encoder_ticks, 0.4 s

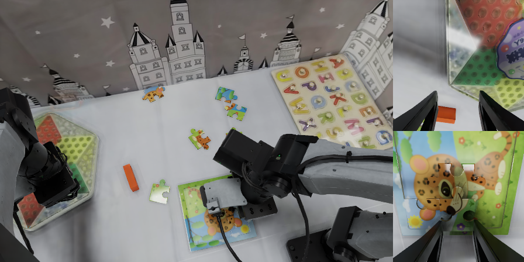R joints 45 75 35 -41 -8 -43, 134 -62 25, 1 20 -98, 100 -1 1, 38. L joints 12 87 60 -64 0 -99, 243 280 81, -2 -1 -100, 93 36 -2, 50. Camera 7 67 684, 43 -11 -90, -25 -97 0
2565,2902,2443,1580,1962,1553,38,2183,3038,2727,1325,2052,922,50

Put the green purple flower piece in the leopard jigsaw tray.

2564,2904,2440,1574,1960,1552,26,2183,3038,2727,1325,2052,922,50
